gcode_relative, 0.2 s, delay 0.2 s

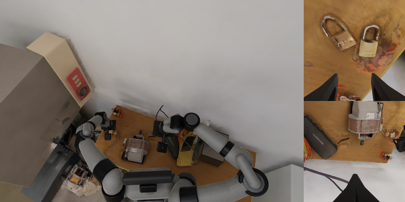R 230 -60 484, 11 23 -97, 17 95 25, 0. L 447 274 97, 11 0 -99, 2 100 0, 39. Camera -108 -21 1366, 52 -1 -85, -6 -100 -2

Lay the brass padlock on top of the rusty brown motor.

T2 G91 G1 X2.4 Y2.9 Z-12.2 A-0.2 B-0.2 C-1.8 S40.6
